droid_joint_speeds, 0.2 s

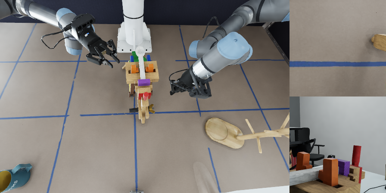R joints 20 -71 98 -2 61 19, 464 -83 299, 71 69 -14, 70 -72 0, 34. L joints -49 -122 -89 -120 -131 -69, 550 183 172, 3 -37 -93, 2 -93 37, 0. Camera 807 5 703, -41 7 -91, 6 100 5

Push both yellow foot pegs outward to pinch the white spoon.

[0.00, 0.00, 0.00, 0.00, 0.00, 0.00, 0.61, 0.36, 0.13, 0.24, -0.96, 0.25, -0.48, 1.00]
